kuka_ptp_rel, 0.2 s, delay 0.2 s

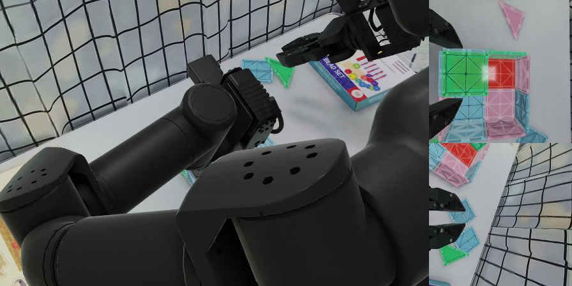R joints -2 -42 7 -127 -53 60 -12, 493 -203 159, 70 32 -64, 42 -91 1, 21. L joints -58 33 -87 -110 127 11 81, 390 34 79, 31 -1 -95, -1 -100 0, 83. Camera -108 381 872, 53 -36 -77, -56 -83 0

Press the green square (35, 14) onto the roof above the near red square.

R: GRIP(21.7)
L: PTP_REL {A1 -1.05, A2 -0.10, A3 0.65, A4 -0.09, A5 1.50, A6 0.63, A7 0.81}
L: GRIP(43.5)
